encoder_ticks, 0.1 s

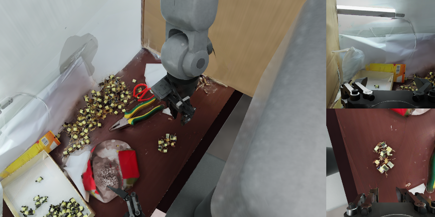R joints 50 74 -129 127 113 -19 18, 235 -132 85, -5 3 -100, 93 -35 -5, 34. L joints 124 -69 -30 -135 -7 -1 -8, 292 191 218, 94 -15 -31, -16 -99 -2, 89. Camera 122 195 842, 21 -40 -89, -89 -46 0
2621,2887,578,3489,3332,1832,2251,34,3463,1258,1711,509,1966,2040,1962,89

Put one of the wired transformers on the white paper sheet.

2621,2889,577,3490,3303,1833,2242,24,3463,1258,1711,509,1966,2040,1962,89
